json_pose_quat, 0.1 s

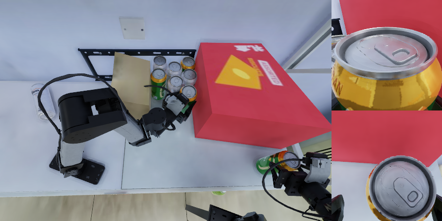R 219 -379 148, 71 22 -67, 29 -96 -1, 91. L 365 -3 133, 91 -41 1, -41 -91 -5, 66. Camera 7 0 693, 44 9 -89, 32 -95 6
{"right": {"position": [0.219, -0.379, 0.148], "rotation": [0.064, -0.904, -0.130, -0.403], "gripper": 0.091}, "left": {"position": [0.365, -0.003, 0.133], "rotation": [0.133, 0.683, -0.164, 0.699], "gripper": 0.066}}

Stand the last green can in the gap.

{"right": {"position": [0.235, -0.390, 0.132], "rotation": [0.048, -0.909, -0.108, -0.399], "gripper": 0.092}, "left": {"position": [0.369, -0.007, 0.125], "rotation": [0.141, 0.671, -0.167, 0.709], "gripper": 0.025}}
